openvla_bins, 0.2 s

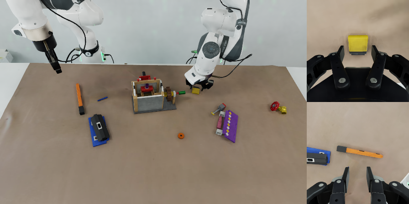R -408 -144 847, -3 60 80, -50 -70 50, 33. L 240 -78 1102, 3 38 92, -97 -21 12, 58. Camera 853, 3 -60 -80

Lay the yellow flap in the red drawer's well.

128 128 128 128 128 128 94 128 130 132 128 128 128 168
